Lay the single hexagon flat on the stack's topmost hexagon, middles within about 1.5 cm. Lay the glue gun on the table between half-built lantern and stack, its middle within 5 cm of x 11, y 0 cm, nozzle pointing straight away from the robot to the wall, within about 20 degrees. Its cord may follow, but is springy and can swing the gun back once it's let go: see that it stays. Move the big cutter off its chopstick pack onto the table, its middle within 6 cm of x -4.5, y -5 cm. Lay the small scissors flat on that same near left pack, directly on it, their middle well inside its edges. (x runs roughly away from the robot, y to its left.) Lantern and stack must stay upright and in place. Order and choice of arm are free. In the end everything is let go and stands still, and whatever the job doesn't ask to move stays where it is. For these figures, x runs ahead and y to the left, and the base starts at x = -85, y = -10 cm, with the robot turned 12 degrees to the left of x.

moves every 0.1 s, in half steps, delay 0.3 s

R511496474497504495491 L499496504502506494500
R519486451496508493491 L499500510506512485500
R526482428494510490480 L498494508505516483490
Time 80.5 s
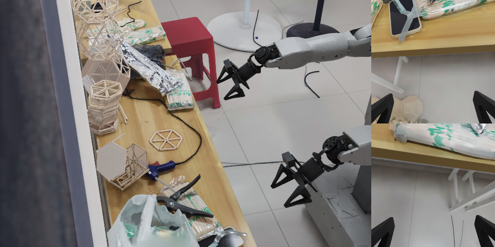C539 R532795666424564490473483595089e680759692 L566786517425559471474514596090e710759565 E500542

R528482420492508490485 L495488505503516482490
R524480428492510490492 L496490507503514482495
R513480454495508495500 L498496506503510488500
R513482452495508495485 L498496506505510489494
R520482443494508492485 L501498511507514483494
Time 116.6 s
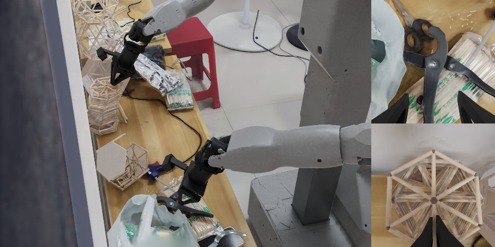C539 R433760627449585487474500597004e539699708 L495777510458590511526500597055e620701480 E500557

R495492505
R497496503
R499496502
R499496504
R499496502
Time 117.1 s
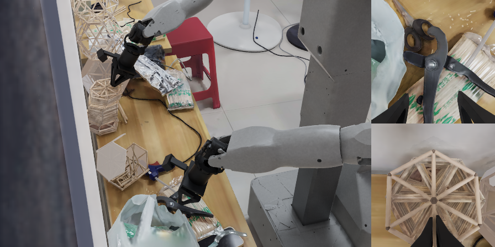C539 R433761627450585487474500597004e538698708 L495777510458590511526500597055e620701480 E500557

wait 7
R500498500500500500516
R500498500500500500516
R500498500500500500513
hold
hold
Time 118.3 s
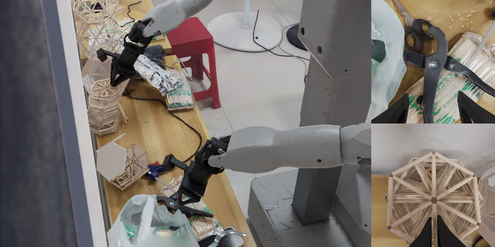C539 R433761627449585487474500597017e538698708 L495777510458590511526500597055e620701480 E500557

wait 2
R506478502
R510460503
R528442505
R541438509
R545450508e506466547
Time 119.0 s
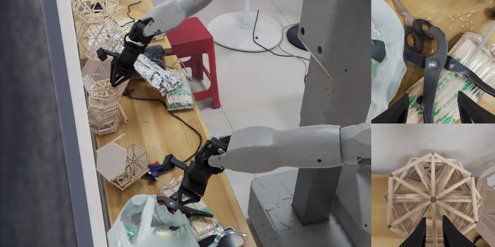C539 R433758628449585487474500597018e538697710 L495777510458590511526500597055e620701480 E500557

R545470510e504464545
R525480509
R500482506
R496488501
R499494498
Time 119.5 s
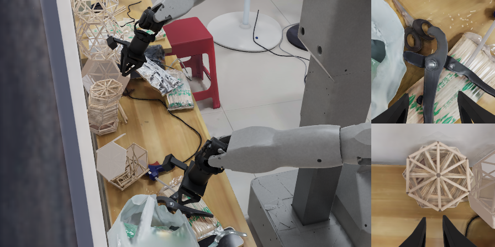C539 R443748629450586487474500596018e540692718 L495777510458590511526500597055e620701480 E500557

R499494498
R499494498
R501496498
R501496498
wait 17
L494512498500504500500
L490524497500506500500
L491518495
L490510499e481484495
L492514500500504500500e479480494
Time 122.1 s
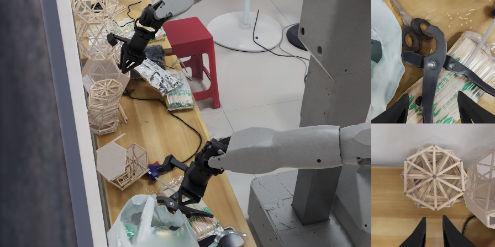C539 R442747629449585487474499597018e540691719 L495781510459591512528500596055e619701480 E500557

L487508494
L483502487
L488506497
L495508503
L498510508e486486496
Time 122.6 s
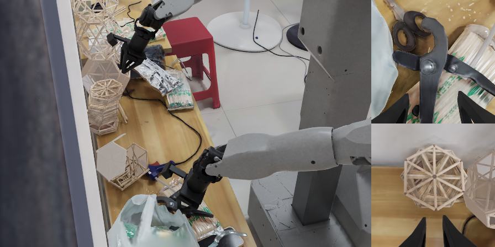C539 R442747629449585487474499597018e540691719 L493785509460591512530500596055e615700480 E500557

L499512504e487484494
L493500496
L486488490
L491490495
L497494497
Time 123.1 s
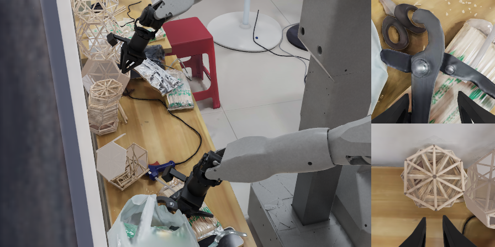C539 R442747629449585487474499597018e540691719 L494790511461591514531499595055e613699481 E500557

L496494499
L499496498
L498496499
L498496499
L498496499
L498496499
L500496500
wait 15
L500496500500502500460
L500496500500502500460
L498496499500500500461
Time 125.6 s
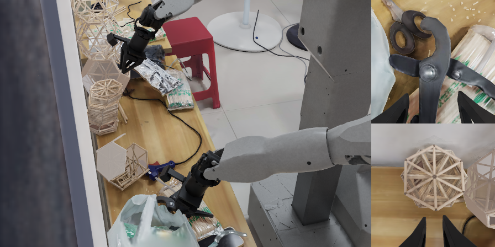C539 R442747629449585487474499597018e540691719 L493789511460591513530500595047e613699480 E500557

L498496499500500500475
L502498501500500500475
L500496500500500500475
hold
hold
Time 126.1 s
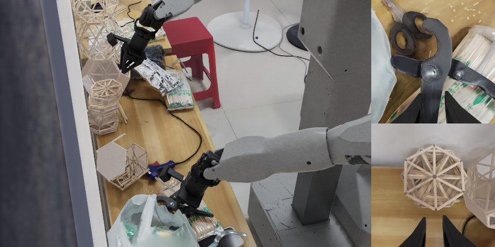C539 R442747629449585487474499597018e540692719 L493789510459590513531500595026e613698480 E500557

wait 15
R526500488 L502488501
R550504476 L502478501
R568512463 L504472499
R573522462e509502506 L502464501
R568524463501496498500e507500504 L498460501e501472482
R558520456498494501506 L499462502e501470480
R540514451497496505506 L496456499
R545524450 L496458499
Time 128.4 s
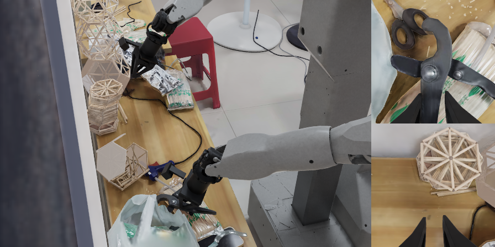C539 R457751622450586487473499596018e542694719 L495785511461591513530500595026e614697478 E500557

R550538439498492499507 L503462505
R545542433498490501507 L509466506
R538540436497492503505 L511468507e505470481
R524522459 L506478502e498468483
R524524459498496501507e496508478 L497472497
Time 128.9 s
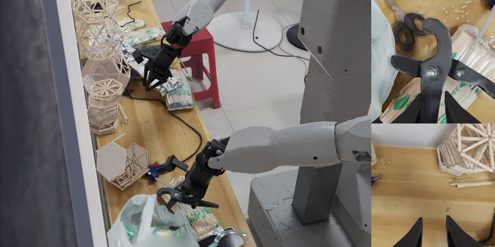C539 R465755610447583483469499595029e542698715 L497779512460591513531500595026e616692475 E500557

R526530451499494504507e495512472 L490466499500500506490
R530536442499494504500 L495468503
R521518452498496501500 L497478503
R525522453498494501506 L494486500e492476492
R528532450497492503506 L492488500e488474491
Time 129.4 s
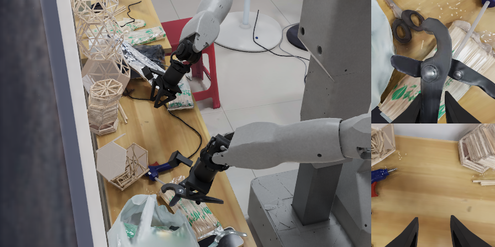C539 R471763597444581480465499594036e542703708 L500776513461591513531500595026e617688472 E500557

R534542445497494503500 L486478496
R530530458 L481474495
R532526453498494499507 L486480498
R529528448498494501507 L498494501
R528536441499494504505 Le489480493
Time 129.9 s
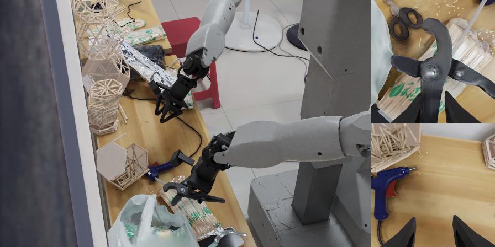C539 R477770587444579477461500592041e543708700 L500775513460591513531500595026e616686471 E500557

R529528456498494501500 Le488476492
R528528452498494499505e520528464 L491484495
R516528455e522528458 L487484494
R513534460500498500500
R522528456 L510508503
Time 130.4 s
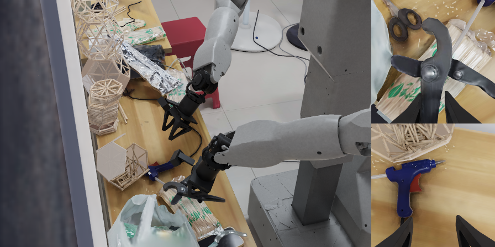C539 R482776575443577472456500590049e544713691 L499774513460591513531500595026e615684470 E500557

R514516471 L508506502e491482495
R506514479 Le489478495
R503514480 L490486497
R502514484e516514479 L490486497
R502510484e517514484
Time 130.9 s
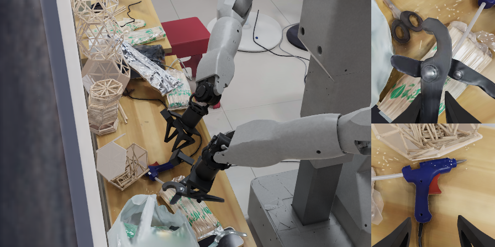C539 R484781567443577471456500590051e546717684 L501776513461591513531499595026e614683470 E500557

R509514482 L510508501
R509512484 L506504502
R506512487 L499496502e489480495
R505510489 L498494499e489478495
R504506493 L492488498
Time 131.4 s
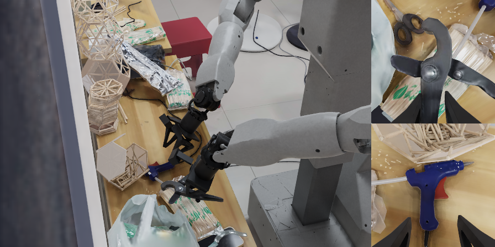C539 R483784564442577472456500590051e548719680 L500775513460591513531500595026e613681469 E500557

R505502495 L494490498
Re508504500 L504502501
L508506502
R506502500 L506502502
L498496499
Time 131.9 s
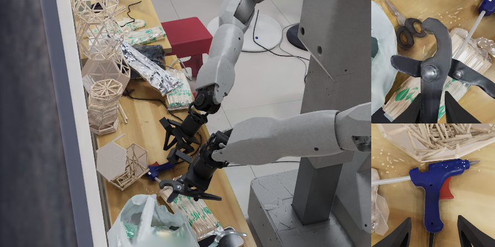C539 R483785563442576472456499590051e548719678 L499774513459590513531500595026e612679469 E500557

R498496499 L498494499
R498496499 L499496502
hold
hold
R501496498
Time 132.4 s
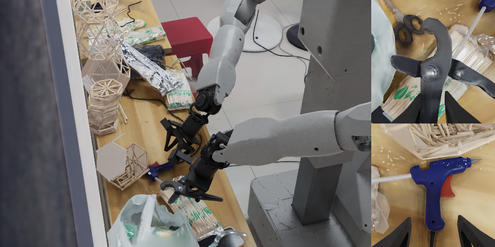C539 R484786563443577472456500590051e549720677 L499774513460591513531500595026e612679469 E500557

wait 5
R490510497499498502500
R481522493
R484514498
R491512494
R490510491
R490512491
R491510495e512506487
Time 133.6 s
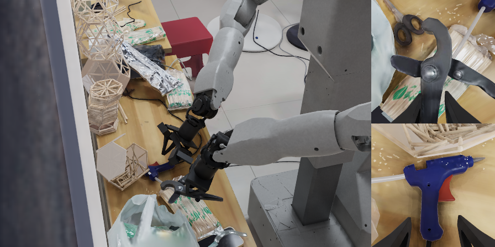C539 R481790562443577471455500589051e550721676 L499774513460591513531500595026e612679469 E500557

R491506495e511506489
R499510496
R505514497
R501514498
R501510498
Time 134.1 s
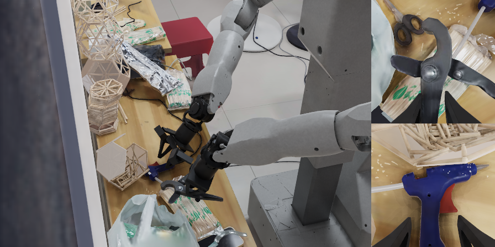C539 R479793561442576471455500589051e551722673 L499774513460591513531500595026e612679469 E500557

hold
L499496498
hold
hold
hold
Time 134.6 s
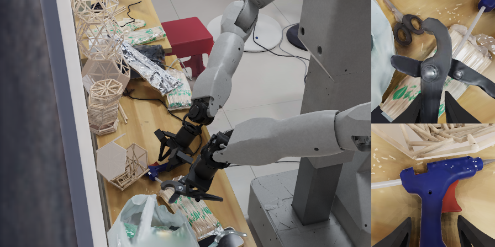C539 R479795561442577471455500589051e551722672 L499774513460591513531500595026e612679469 E500557

L498496499
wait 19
R500498500500500500460
R498498499500500500460
R499498502500500500463
R500498500500500500470
R499498502500500500470
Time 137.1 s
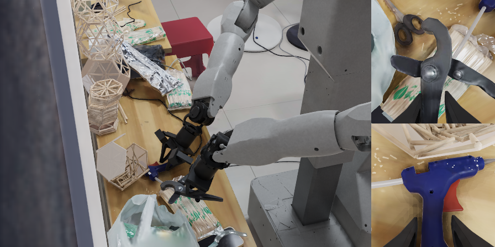C539 R479795561442576471455500589030e551722672 L499774513460591513531500595026e612679469 E500557

R499496502500500500470
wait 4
R495488517
R489480534
R478472558500496500490
R469468575502494501490
R473476555e500488548
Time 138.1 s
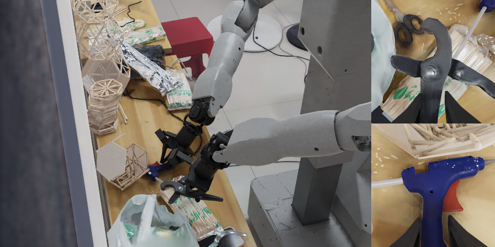C539 R480794562443577470454501589030e551721675 L499774513460591513531500595026e612679469 E500557

R464478542501488502490e491482541
R469484531498474501490
R470488542500464500490
R448486561503466505490
R435480565502468507490
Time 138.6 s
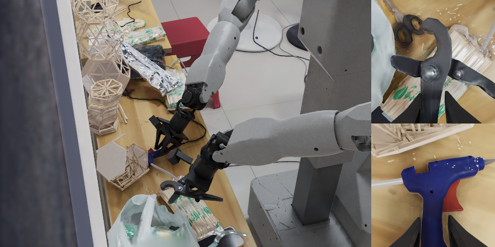C539 R476792572449577462443503582030e548717687 L499774513460591513531500595026e612679469 E500557

R435478557502468507490
R443480551501466504490
R446480547501466504490
R446478546499466504490
R444478545499468504490e475464508
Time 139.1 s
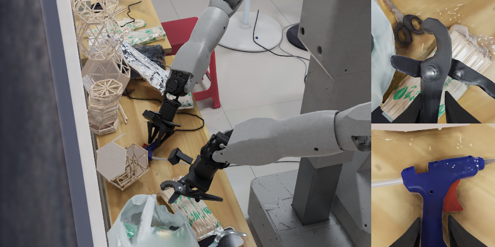C539 R467793587466578447417501555030e540706698 L499774513460591513531500595026e612679469 E500557

R444480545501468504490e477468502
R447482544499468504490
R461482529499482504490
R463486523501486504490
R475492516499480502490
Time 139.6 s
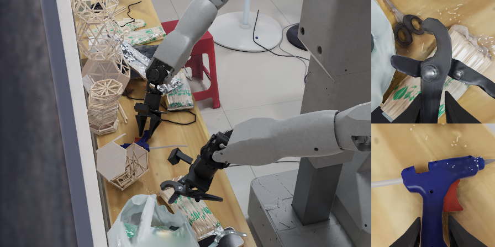C539 R460792596484577438404502528030e534699699 L499774513460591513531500595026e612679469 E500557

R474492512499484502490
R476494506499492504490
R481498503
R488502499498496501490
R492504498
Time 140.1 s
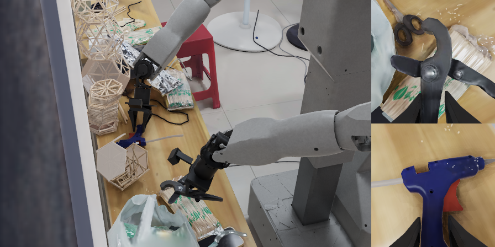C539 R454793603490578438401500516030e531696697 L499774513460591513531500595026e612679469 E500557

R493504496
R492506498
R494508498
R496504499
hold
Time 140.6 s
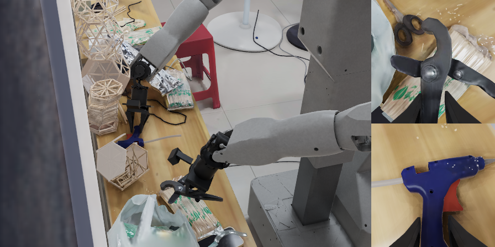C539 R453795603491577437401500514030e531696695 L499774513460591513531500595026e612679469 E500557

hold
hold
hold
hold
hold
hold
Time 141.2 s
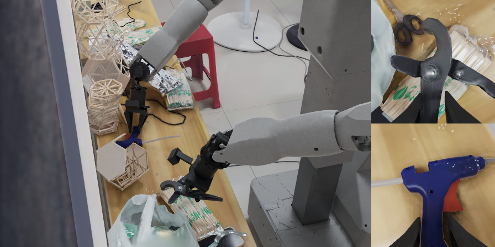C539 R452795603491577437401500514030e531697693 L499774513460591513531500595026e612679469 E500557

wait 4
R500498500500498500522
R501498498500498500522
R500498500500500500520
R500494500500500500505
R495492503
R494492500
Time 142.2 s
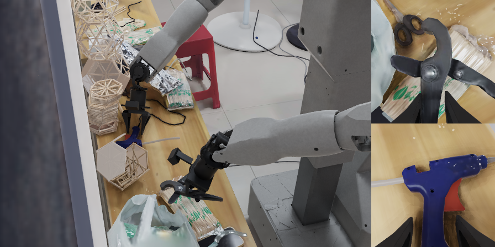C539 R453796602491577437401500514050e531697694 L499774513460591513531500595026e612679469 E500557

R496492499
R502470501
R503448503
R516422502
R524410504
R531420502
R529438500
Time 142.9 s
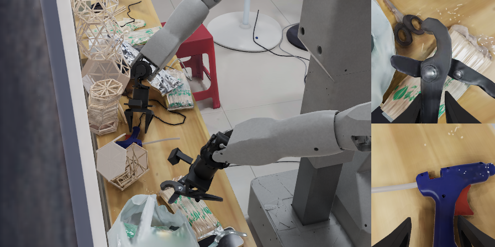C539 R456790601492578437401501513051e531694698 L499774513460591513531500595026e612679469 E500557

R516468500e510494523
R506484500e508502508
hold
R508506502
R505506503
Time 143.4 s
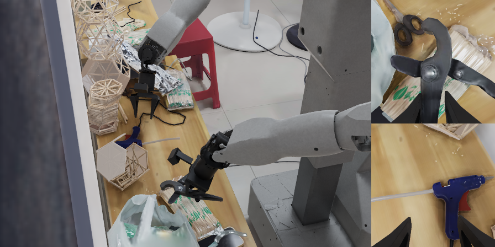C539 R459776601490576436401499514051e532689709 L499774513460591513531500595026e612679469 E500557

R503502503
hold
hold
hold
hold
